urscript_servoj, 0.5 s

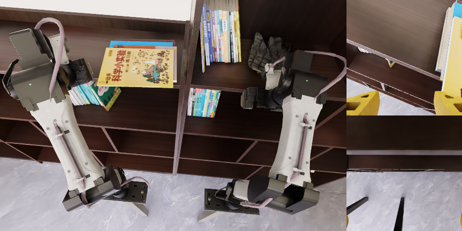R joints -12 78 96 -84 -5 -11, 275 -261 386, 44 1 -90, 2 -100 0, 94. L joints 32 71 109 -80 14 1, 248 327 496, 73 17 -66, 35 -92 15, 45. Camera -138 11 950, 51 3 -86, 9 -100 2
servoj([-0.2104, 1.3528, 1.6831, -1.4610, -0.0905, -0.1973]) # right
rq_move(0) # right
servoj([0.5509, 1.2457, 1.9024, -1.4032, 0.2432, 0.0175]) # left
rq_move(133) # left

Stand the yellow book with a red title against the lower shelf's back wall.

servoj([-0.0805, 0.9337, 1.5667, -1.0934, -0.2032, -0.8597]) # left
rq_move(136) # left
